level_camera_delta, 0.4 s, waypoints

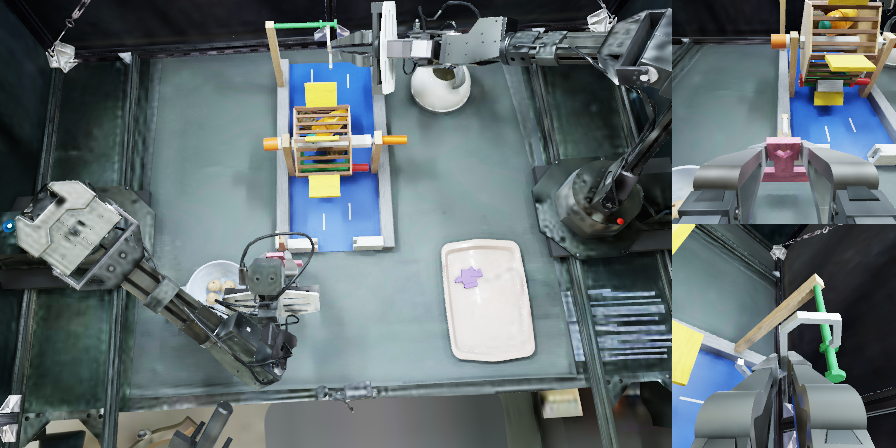R -11 783 595, -87 38 32, -2 -66 75, 4. L -111 863 225, -2 44 90, 100 -1 3, 27. Camera 970, -1 95 32, 100 1 0

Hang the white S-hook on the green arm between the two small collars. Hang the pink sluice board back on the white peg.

R497497519502500503496 L501500504500499502489
